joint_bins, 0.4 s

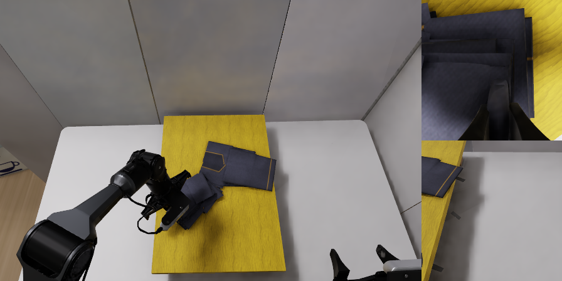R joints 6 -1 -27 -4 60 4, 113 -306 267, 88 5 -47, 5 -100 -1, 100. L joints -27 104 -71 -13 61 113, 280 113 124, -9 -17 -98, -72 69 -6, 12. Camera -12 15 941, 53 -1 -85, -2 -100 0

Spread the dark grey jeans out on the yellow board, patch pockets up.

128 128 128 128 128 128 255 129 129 126 131 129 133 0
